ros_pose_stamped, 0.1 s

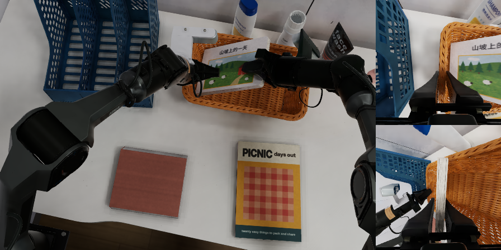R 474 -80 139, 20 78 -60, 0 -61 -79, 18. L 463 61 89, 41 -10 -90, 7 -99 14, 14. Camera 64 -18 937, 30 6 -95, 20 -98 0
right_pose: {position: {x: 0.4737, y: -0.0804, z: 0.1390}, orientation: {x: -0.892, y: 0.045, z: -0.092, w: 0.440}}
right_gripper: {position: 0.0177}
left_pose: {position: {x: 0.4633, y: 0.0615, z: 0.0889}, orientation: {x: 0.975, y: 0.051, z: 0.210, w: 0.061}}
left_gripper: {position: 0.0142}

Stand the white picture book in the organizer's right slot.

right_pose: {position: {x: 0.4706, y: -0.0787, z: 0.1427}, orientation: {x: -0.887, y: 0.038, z: -0.097, w: 0.450}}
right_gripper: {position: 0.0000}
left_pose: {position: {x: 0.4631, y: 0.0612, z: 0.0890}, orientation: {x: 0.975, y: 0.050, z: 0.210, w: 0.061}}
left_gripper: {position: 0.0055}
